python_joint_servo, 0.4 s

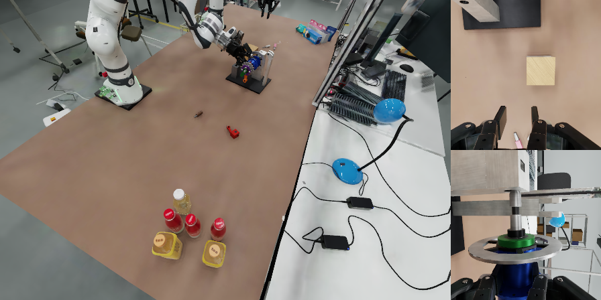R joints 45 32 12 -113 -108 113 54, 553 -79 173, 96 -13 -25, 25 -2 97, 39. L joints -23 0 -7 -118 2 119 67, 484 260 294, 1 2 -100, -99 13 -1, 35. Camera 834 -1081 767, -20 53 -83, 89 44 6
right.servo_j([0.781, 0.567, 0.206, -1.969, -1.885, 1.971, 0.936])
right.gripper.move(0.039)
left.servo_j([-0.409, 0.008, -0.126, -2.051, 0.036, 2.068, 1.169])
left.gripper.move(0.035)

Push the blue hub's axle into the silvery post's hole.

right.servo_j([0.777, 0.569, 0.204, -1.979, -1.892, 1.974, 0.955])
right.gripper.move(0.000)
